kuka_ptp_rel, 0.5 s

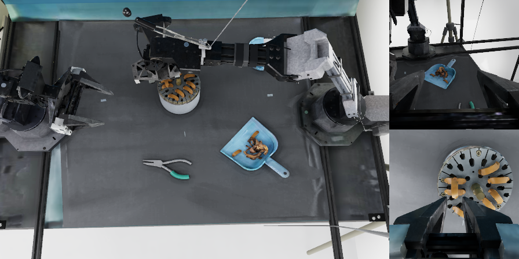R joints -5 36 -35 -9 88 74, 80 56 159, 18 1 -98, 19 -98 3, 18. L joints -12 -55 70 2 -13 -2, -61 186 296, -21 -98 -3, -98 21 1, 67. Camera -319 -11 993, 28 -2 -96, -2 -100 1

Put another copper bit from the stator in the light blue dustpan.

R: PTP_REL {A1 0.16, A2 -0.05, A3 4.08, A4 -0.53, A5 -4.21, A6 -0.42}
R: GRIP(19.5)
